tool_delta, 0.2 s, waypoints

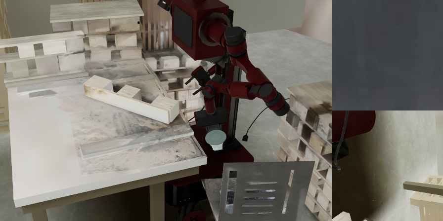R 167 1378 2440, -78 52 -36, -56 -83 -1, 91. L 240 1196 1691, 18 94 30, 98 -20 2, 58. Camera 1270, 0 54 84, 100 0 0

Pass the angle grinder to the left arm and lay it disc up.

R500497498500500500501 L498501472506503503459
